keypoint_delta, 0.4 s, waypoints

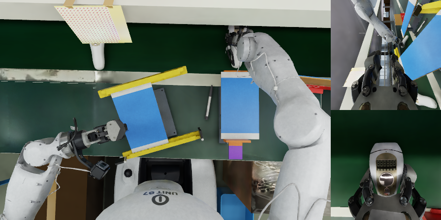R 281 948 327, 1 87 49, 100 -1 -2, 79. L -135 701 -36, 96 0 28, 0 100 0, 26. Camera 962, -1 100 3, 100 1 0

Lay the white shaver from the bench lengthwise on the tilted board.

R499498501542499501460500501 L500500499499505501500496501
